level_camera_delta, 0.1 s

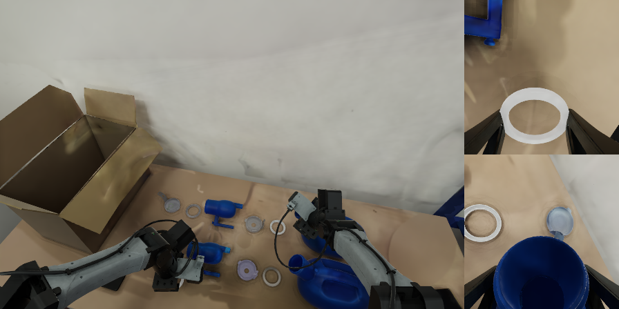R 245 748 425, -10 77 63, 65 -43 63, 73. L -180 805 241, 4 100 0, -1 0 -100, 56. Camera 864, 0 73 69, 100 0 0

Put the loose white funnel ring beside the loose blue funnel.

R502465481501501501501 L486470543490493487459
